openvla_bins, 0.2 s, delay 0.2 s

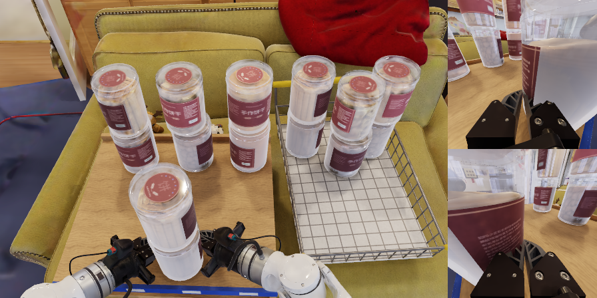R -63 219 897, -75 -17 64, 58 -64 51, 0. L -154 228 898, 67 -30 67, 71 52 -48, 0. Camera 966, -4 -65 -76

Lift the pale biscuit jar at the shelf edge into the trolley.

144 119 106 134 116 128 44 112 123 105 135 139 128 44
